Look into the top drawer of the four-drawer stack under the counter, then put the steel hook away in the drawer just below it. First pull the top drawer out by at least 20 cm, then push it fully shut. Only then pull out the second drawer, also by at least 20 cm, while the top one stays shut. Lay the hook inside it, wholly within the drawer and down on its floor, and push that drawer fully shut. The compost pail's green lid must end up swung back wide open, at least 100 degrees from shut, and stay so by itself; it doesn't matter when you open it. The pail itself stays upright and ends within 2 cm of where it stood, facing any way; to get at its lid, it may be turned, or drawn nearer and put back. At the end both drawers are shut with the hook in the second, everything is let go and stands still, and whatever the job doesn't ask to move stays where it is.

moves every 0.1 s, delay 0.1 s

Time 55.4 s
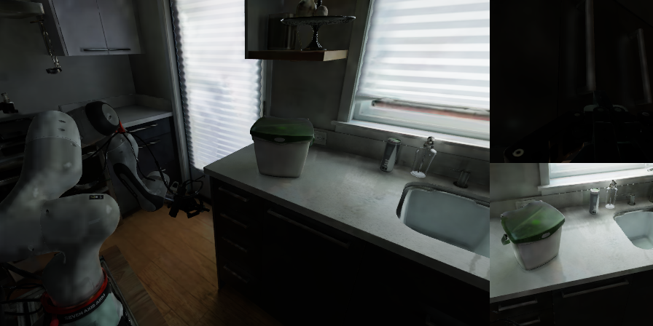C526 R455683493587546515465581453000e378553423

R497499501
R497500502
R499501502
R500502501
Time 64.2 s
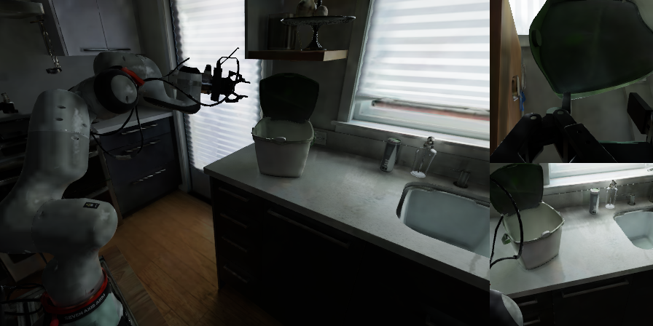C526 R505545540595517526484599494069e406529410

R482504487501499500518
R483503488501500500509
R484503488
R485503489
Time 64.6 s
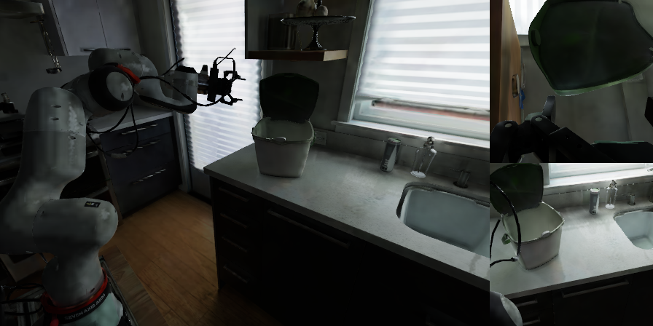C526 R502545539595518526483598494088e404527409

R487503490
R490503490
R493502491
R494502492
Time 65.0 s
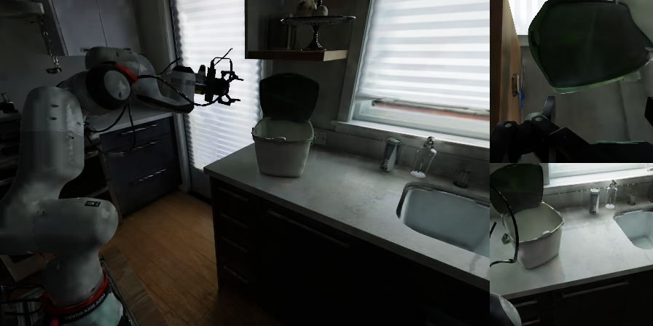C526 R500545538595518526483598494088e403526408

R495502492
R494502492
R495503493
R496504495
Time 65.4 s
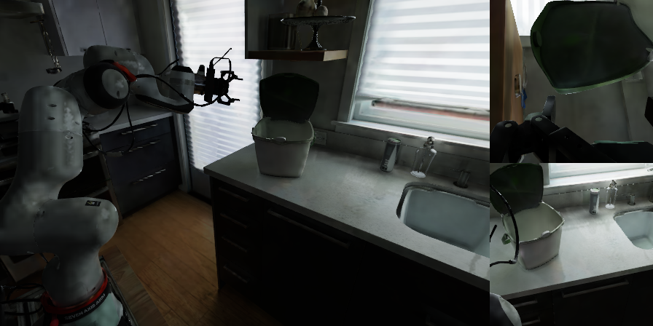C526 R499545537595517526484599495088e403525407

R499504497
R500503499
hold
R501500502
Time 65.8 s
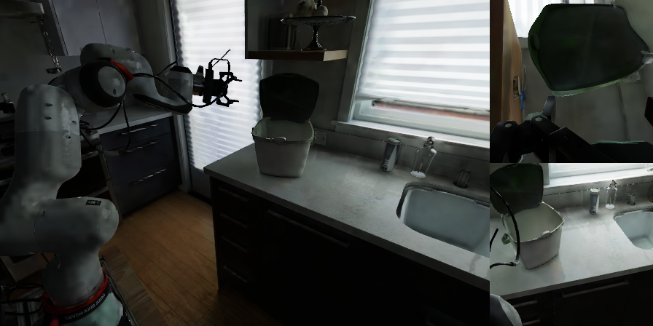C526 R498546535595517526484599495088e402523405

R500499503
R500499503
R500499503
R500499503
R501499503
R501499502
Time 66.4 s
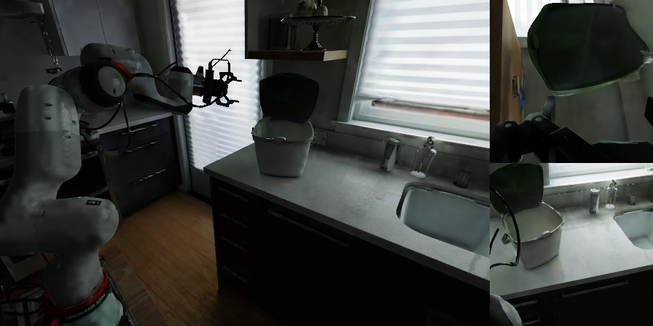C526 R498546535595517526483599495088e402523405

R501498502
R501499502
R501499502
R501499502
R501499502
R501499502
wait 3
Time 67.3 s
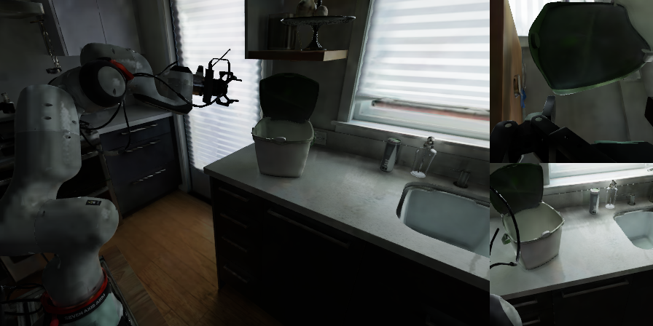C526 R498545536595517527484599496088e402523405

R502501501
hold
hold
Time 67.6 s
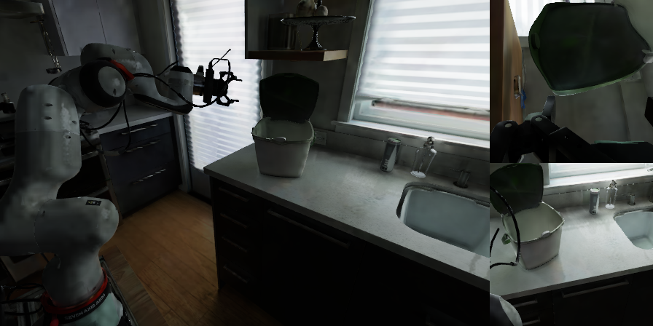C526 R498545536595517527484599496088e402523405

done
